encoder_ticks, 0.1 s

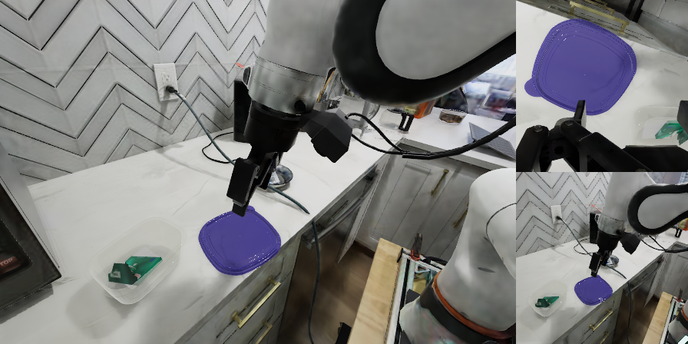R joints 13 -34 12 -146 10 126 7, 379 192 165, 14 10 -98, -20 98 7, 87. Camera 206 432 408, 48 -70 -53, -80 -59 6
2190,1664,2187,383,2160,3479,2126,87

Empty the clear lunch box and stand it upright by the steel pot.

2196,1678,2180,391,2165,3486,2102,87
